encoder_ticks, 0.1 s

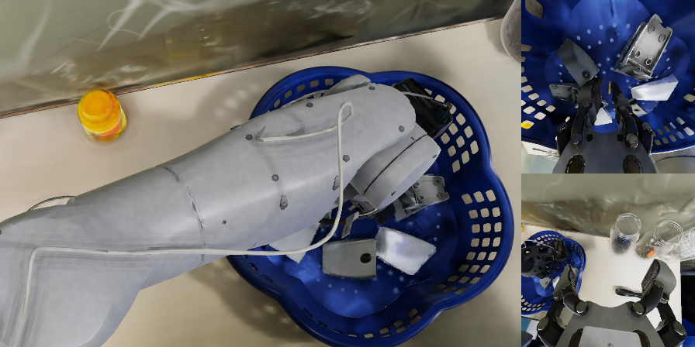R joints -78 -51 112 -126 -39 -5 78, 457 -350 226, 79 20 -58, 26 -97 2, 121. L joints -5 -100 22 -59 -13 12 -62, 412 -107 15, 5 -7 -100, -82 -58 0, 15. Camera 185 35 918, 29 -4 -96, -13 -99 0
1160,1466,3319,619,1606,1994,2937,121,1994,910,2295,1375,1904,2184,1341,15

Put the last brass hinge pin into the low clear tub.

1160,1466,3319,619,1606,1994,2937,121,1998,908,2296,1374,1905,2182,1342,13
